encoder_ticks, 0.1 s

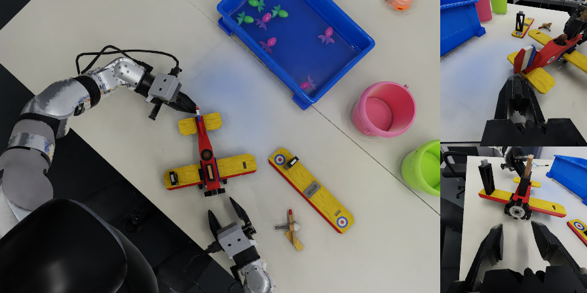R joints 0 -52 32 2 20 -27 34, 181 -87 45, 34 86 -37, 94 -32 12, 48. L joints -48 43 -72 54 -58 -35 -55, 301 100 36, 26 -87 -41, -96 -29 2, 0. Camera 192 -68 905, 10 8 -99, 65 -76 0
2045,1459,2409,2074,2275,1746,2436,48,1503,2543,1234,2657,1388,1655,1427,0

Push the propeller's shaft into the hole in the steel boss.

1982,1383,2411,2009,2273,1866,2480,45,1503,2543,1234,2657,1388,1655,1427,0
